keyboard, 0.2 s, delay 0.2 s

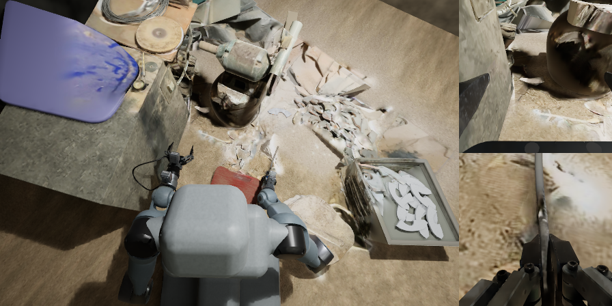R 245 1414 293, 20 78 59, 95 0 -31, 9. L -246 1060 379, 17 27 95, 98 0 -17, 101. Camera 1421, -1 96 30, 100 1 0

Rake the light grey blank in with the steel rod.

R> r26 w1 x9
